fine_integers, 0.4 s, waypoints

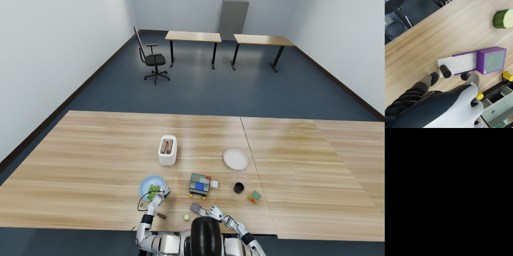R 182 -76 48, 15 28 -95, 46 83 32, 35, tips 8 74 136, 9 123 135, -5 80 89, -20 82 88, -33 86 82. L 290 243 58, -4 17 -99, 93 -36 -10, 49, tips -7 69 135, -10 134 132, 7 81 87, 20 83 85, 34 87 79. Camera -50 65 1147, 68 1 -74, 6 -100 3
18230,-7623,4758,7539,29311,4794,3494,820,7373,13553,855,12324,13534,-529,7951,8922,-1972,8190,8762,-3339,8559,8189,29049,24293,5824,-24676,-16731,-954,4892,-735,6929,13475,-964,13376,13230,681,8097,8703,2019,8274,8483,3406,8717,7873

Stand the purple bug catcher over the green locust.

18254,-7605,4824,7543,29310,4798,3425,827,7355,13558,855,12324,13534,-529,7951,8922,-1973,8190,8767,-3339,8559,8187,33702,29212,6147,-23631,-18705,-989,4458,-744,6904,13480,-970,13393,13229,681,8097,8703,2019,8274,8483,3406,8717,7873
